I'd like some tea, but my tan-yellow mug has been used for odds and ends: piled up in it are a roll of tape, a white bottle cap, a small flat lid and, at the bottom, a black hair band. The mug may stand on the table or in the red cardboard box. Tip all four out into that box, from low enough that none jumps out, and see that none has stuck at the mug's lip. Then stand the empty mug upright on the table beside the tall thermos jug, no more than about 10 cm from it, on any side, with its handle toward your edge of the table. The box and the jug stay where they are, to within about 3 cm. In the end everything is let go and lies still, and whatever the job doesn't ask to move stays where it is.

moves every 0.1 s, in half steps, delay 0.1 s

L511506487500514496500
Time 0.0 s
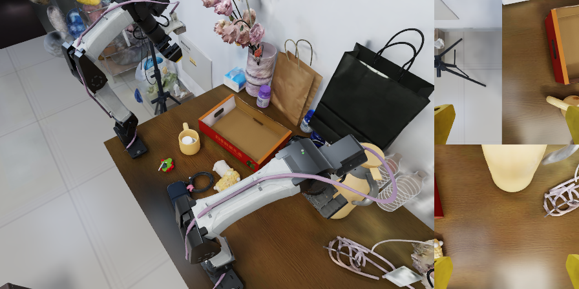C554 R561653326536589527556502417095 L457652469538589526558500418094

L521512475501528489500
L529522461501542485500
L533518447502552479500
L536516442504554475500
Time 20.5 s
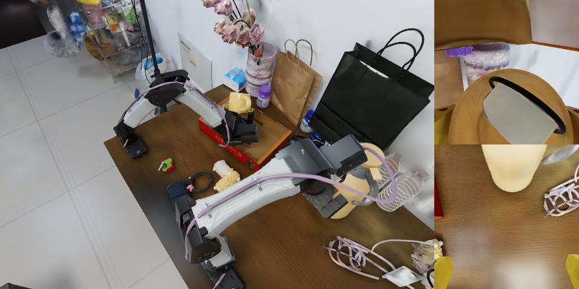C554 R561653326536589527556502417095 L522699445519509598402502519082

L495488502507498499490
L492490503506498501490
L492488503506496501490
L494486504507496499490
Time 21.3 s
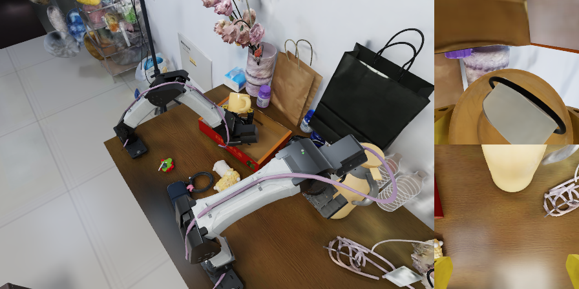C554 R561653326536589527556502417095 L522699445519509598402501519082

L499484502506498496490
L496484503506498496490
L495486502507498499490
L492488503507496499490
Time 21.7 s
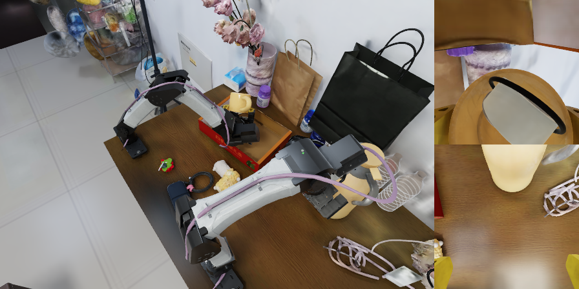C554 R561653326536589527556502417095 L523699445520509598402503520082

L492492503506496501490
L492494503506496501490
L495494502506496501490
L497492501507496499490
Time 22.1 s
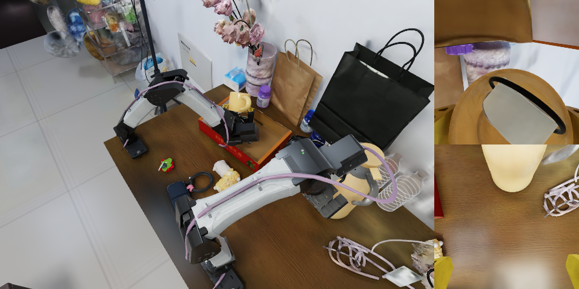C554 R561653326536589527556502417095 L522698445520509598402502520082

L499492502506498496490
L499496502507498499490
L497500501506498501490
L495500502508498502490
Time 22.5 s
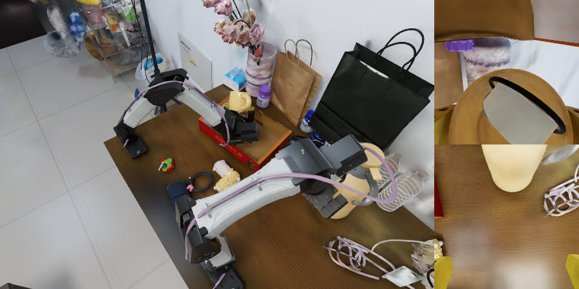C554 R561653326536589527556502417095 L523697445520509598402504519082

L492500503507498504490
L492500503507498504490
L495496502508496502490
L497490501507496499490
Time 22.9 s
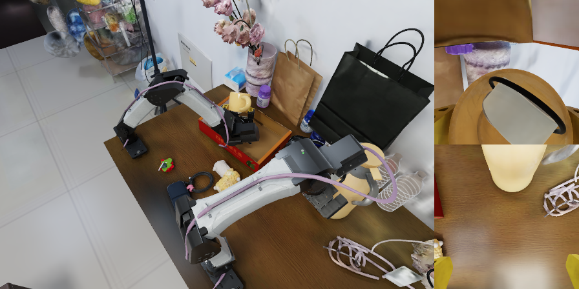C554 R561653326536589527556502417095 L522698445520509598402503520082

L497490501507496499490
L497490501507496499490
L499490502506496496490
L499494502507498499490
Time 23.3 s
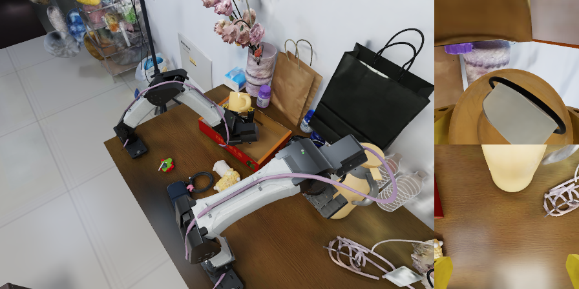C554 R561653326536589527556502417095 L522698445519509598402502519082

L496496503507498499490
L495494502506498501490
L495496502506498501490
L492496503507498504490
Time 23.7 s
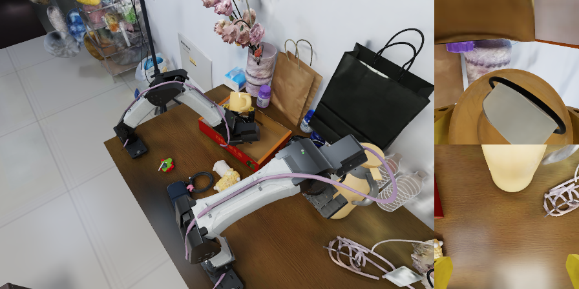C554 R561653326536589527556502417095 L523698445520509598402504519082

L492494503508498502490
L492492503506498501490
L495488502507496499490
L499482502506496496490
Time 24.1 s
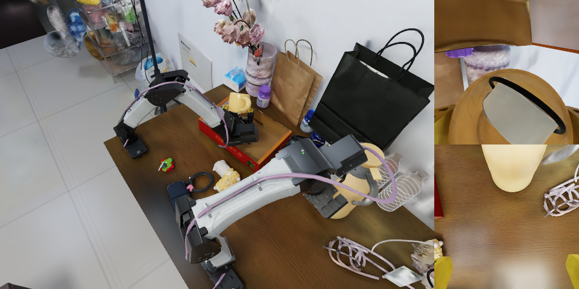C554 R561653326536589527556502417095 L522699445520509598402501520082

L499480502506496496490
L500480500507496495490
L500484500507498495490
L497488501506498496490
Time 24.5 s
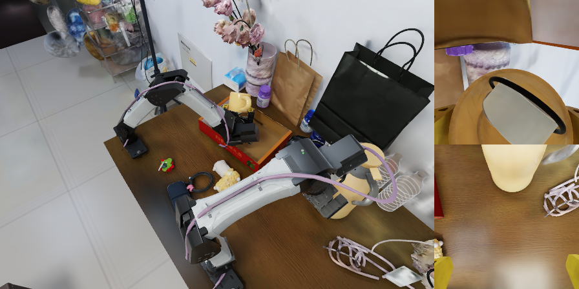C554 R561653326536589527556502417095 L522698445520509598402502519082

L495490502507498499490
L495492502507498499490
L493492501506496501490
L492490503506496501490
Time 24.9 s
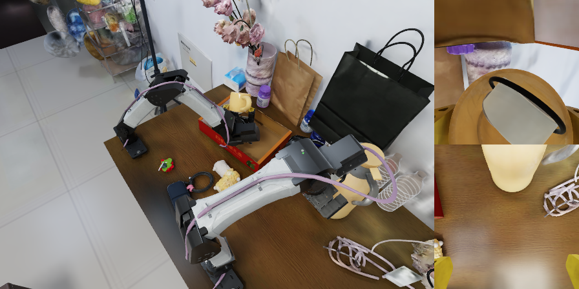C554 R561653326536589527556502417095 L523699445520509598402503520082

L493488501506496501490
L497486501507498499490
L500486500506498496490
L499490502506498496490
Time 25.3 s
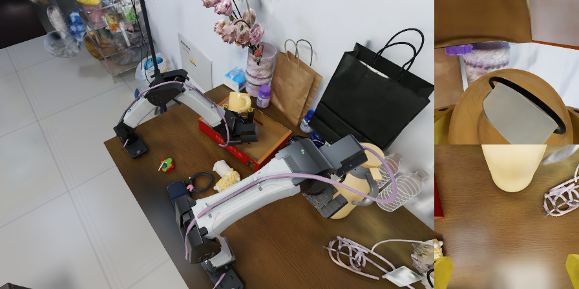C554 R561653326536589527556502417095 L522698445519509598402502519082

L497490501507498499490
L495492502507498499490
L495492502506498501490
L492492503506496501490
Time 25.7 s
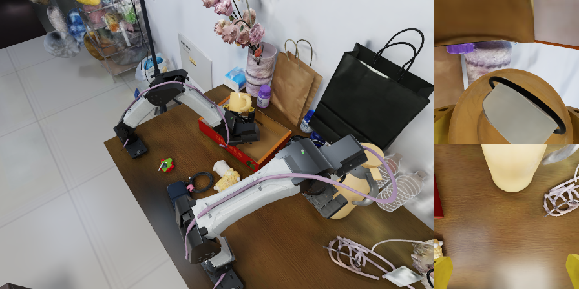C554 R561653326536589527556502417095 L523698445520509598402503520082

L495490502507496499490
L495488502507496499490
L497486501505498498490
L499486502506498496490
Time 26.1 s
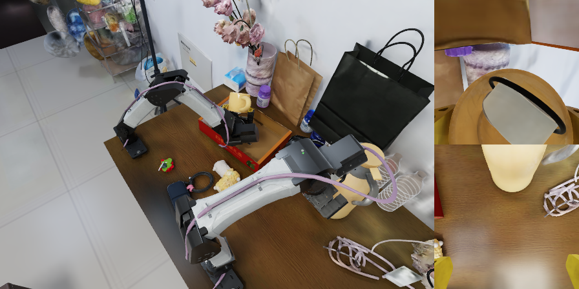C554 R561653326536589527556502417095 L522699445519509598402501519082

L499486502506498496490
L496490509505496512490
L488496516505494530490
L485496522506494541490
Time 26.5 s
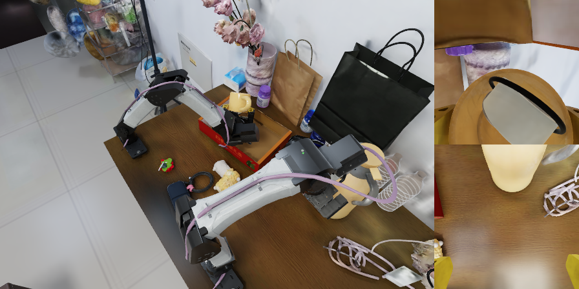C554 R561653326536589527556502417095 L522698445519509598402500519082

L484502528505492547490
L480512530505492552490
L483516530505494554490
L483516525503494553490
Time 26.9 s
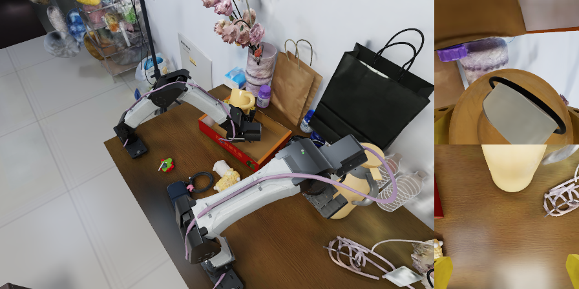C554 R561653326536589527556502417095 L522696447515510598403484516082

L485514522503496553490
L488514521503494553490
L482518522502494555490
L481520524501494556490
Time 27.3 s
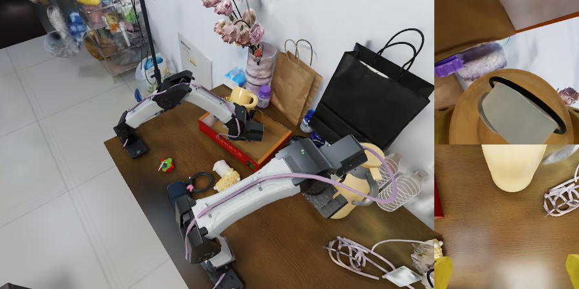C554 R561653326536589527556502417095 L522696450511510599407465514082

L476522526501494556490
L479516521500494545490
L487518518499494538490
L489522517498496535490
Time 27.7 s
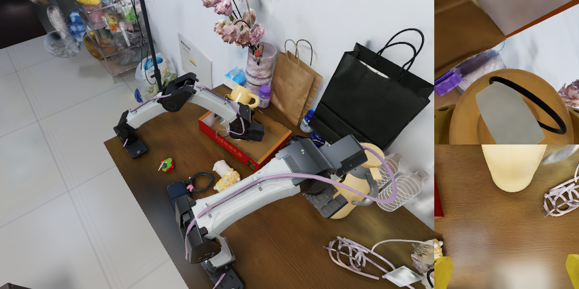C554 R561653326536589527556502417095 L522697453507510599414449511082

L490522515498496530490
L487520513498496526490
L488520512498496521490
L487518507497496519490
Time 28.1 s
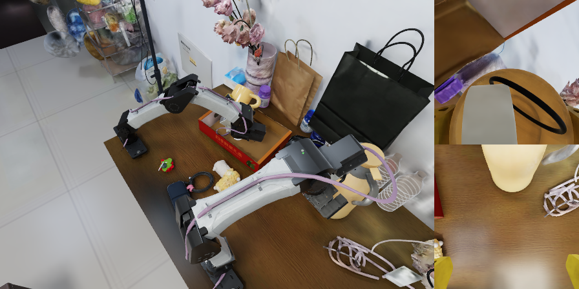C554 R561653326536589527556502417095 L522698454505509599418444510082

L487514507498496517490
L487512507496498516490
L485514508496498516490
L486514506497498514490
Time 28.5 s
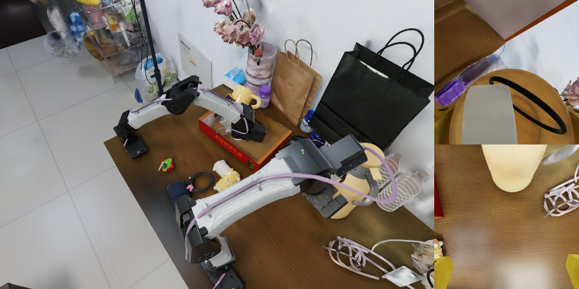C554 R561653326536589527556502417095 L522699454505509599420441509082

L491502504496498507490
L495498502
hold
hold
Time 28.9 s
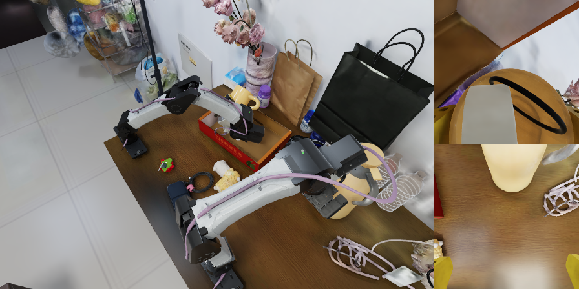C554 R561653326536589527556502417095 L521700455504509600423437509082

hold
hold
hold
L498498499496498496490
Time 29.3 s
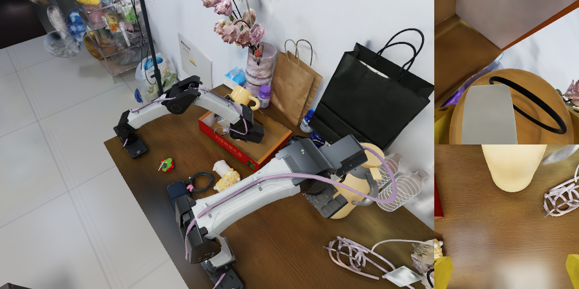C554 R561653326536589527556502417095 L521701455504509600424436509082

L498498499496498496490
L499496497496498496490
L499498497496498496490
L501498498496498496490
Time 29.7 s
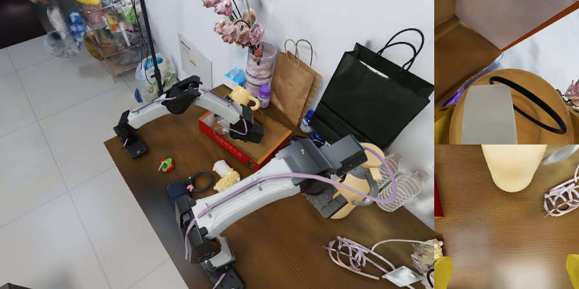C554 R561653326536589527556502417095 L521700455504509600424436509082

hold
hold
L498506499
L498508499
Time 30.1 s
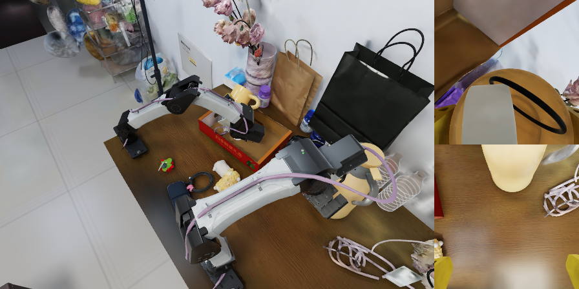C554 R561653326536589527556502417095 L521699455504509600422438509082

L498508499
L498508499
L498506499
L500504500
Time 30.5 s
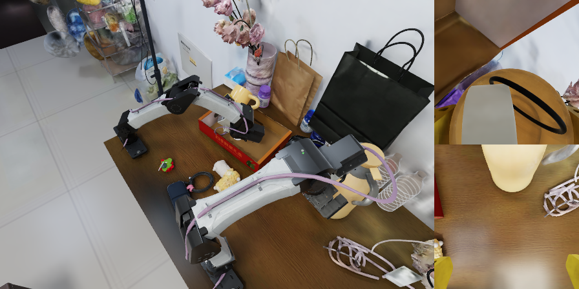C554 R561653326536589527556502417095 L521700455503510599422438509082

hold
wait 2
L502494496500500487490
L504486493498498472490
L505478489498498459490
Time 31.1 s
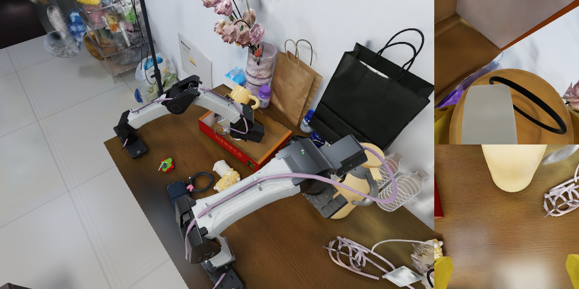C554 R561653326536589527556502417095 L521700455503511599421439509082

L505472489497496452490
L504476488498496450490
L502480487498498450490
L502492487500498451490
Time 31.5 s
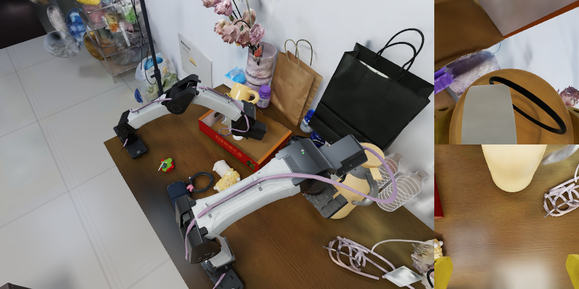C554 R561653326536589527556502417095 L522696455503511599409460507082

L499498488500498451490
L500498491499498448490
L499498493499498448490
L499498493499498439490
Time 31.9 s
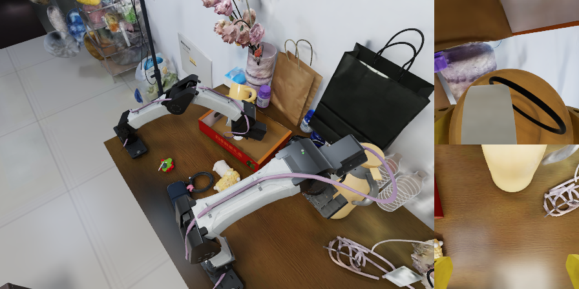C554 R561653326536589527556502417095 L521696454503512599402482506082

L501496494498496428490
L504494493498494405490
L504494493495492388490
L502496492494488368490
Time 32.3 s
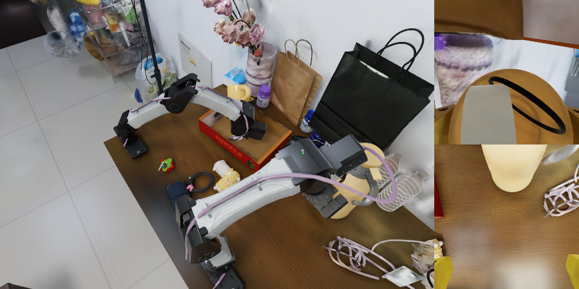C554 R561653326536589527556502417095 L521696454504512599401516502082

L501494494493486352490
L502494492494486341490
L504496493494486336490
L504496493492486335490
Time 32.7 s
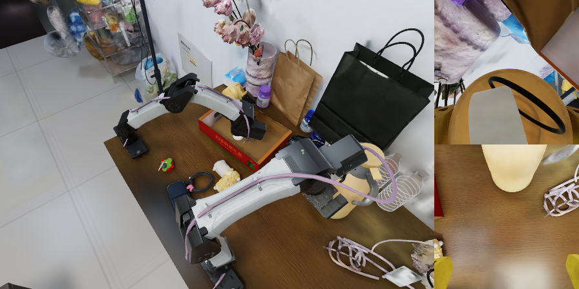C554 R561653326536589527556502417095 L521696454504512599434575494082

L504496493493486334490
L502496492493484334490
L501494494494484332490
L501496494493484334490
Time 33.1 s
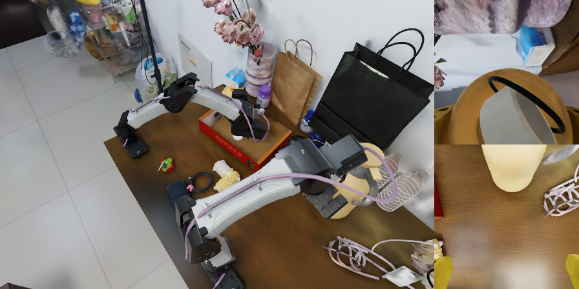C554 R561653326536589527556502417095 L522696454505512599508599488082

L501502494494486336490
L501504494495490384490
L501504494498494428490
L501500494500498464490
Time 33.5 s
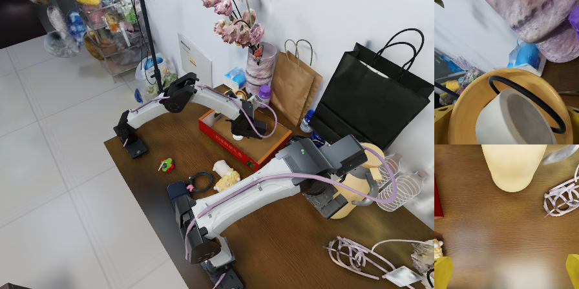C554 R561653326536589527556502417095 L522696454505511599571569489082

L499498493502500483490
L499498493503502495490
L501498494
L501498494
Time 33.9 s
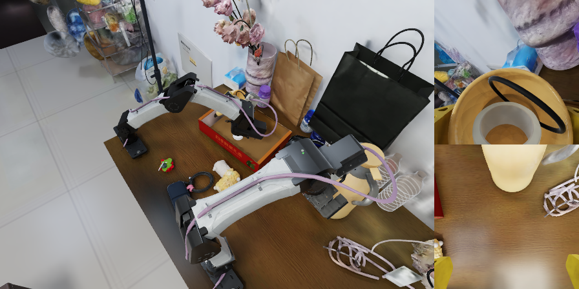C554 R561653326536589527556502417095 L522696454505511599579560489082

L500498496
hold
hold
hold
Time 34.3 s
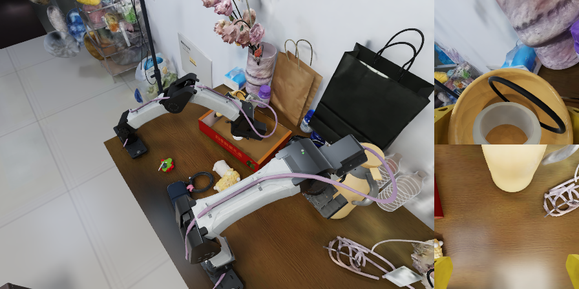C554 R561653326536589527556502417095 L522696453506511599579560489082

L502496501
L502494501
L502494501
L502494501
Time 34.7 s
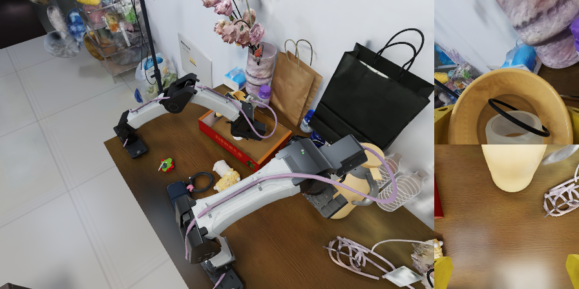C554 R561653326536589527556502417095 L522696453506511599579561489082

L500496500
hold
hold
hold
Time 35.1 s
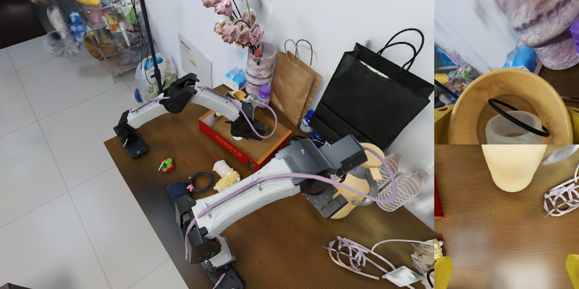C554 R561653326536589527556502417095 L522696453506510599579561489082

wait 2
L500500500502502532490
L500500500504506564490
L500500500506510606490
L502502501507514635490
L502502501508516654490
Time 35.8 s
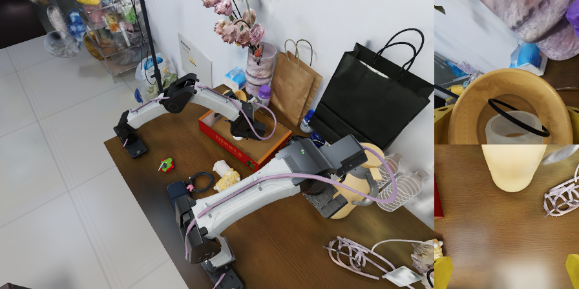C554 R561653326536589527556502417095 L522695453506510599557582488082

L502502501508516663490
L504502500509516665490
L504504500509516670490
L504504500508516672490
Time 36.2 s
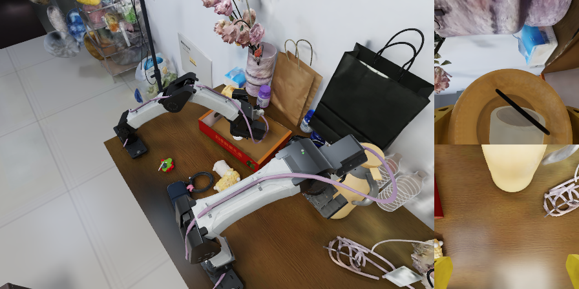C554 R561653326536589527556502417095 L521695453506510599483598491082

L504506500508516672490
L504510500510516673490
L504514500509516674490
L504514500508516672490
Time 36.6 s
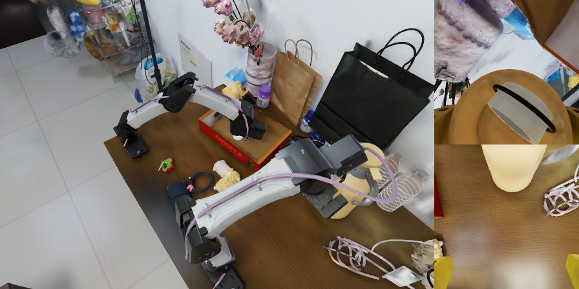C554 R561653326536589527556502417095 L521694453506511599417556499082

L507514499508516667490
L506516501505512621490
L506516501503506575490
L504516500501504538490
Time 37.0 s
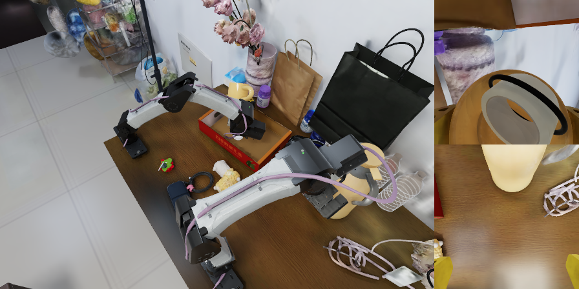C554 R561653326536589527556502417095 L521693453505511599401488507082

L504516500500502518490
L504516500500500509490
L504514500
L504512500
